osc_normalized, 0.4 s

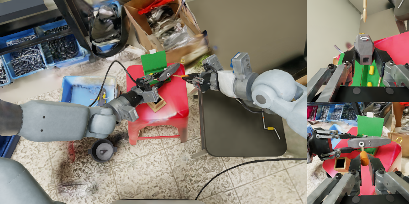R 476 -100 570, 41 63 -66, 66 -70 -26, 13. L 512 -25 505, 67 -69 -28, -62 -32 -71, 29. Camera 154 3 1285, 31 1 -95, 0 -100 -1

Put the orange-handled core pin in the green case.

[0.037, 0.020, 0.080, 0.032, -0.065, 0.144, 1.00, -0.171, 0.182, 0.122, 0.000, 0.000, 0.000, 1.00]
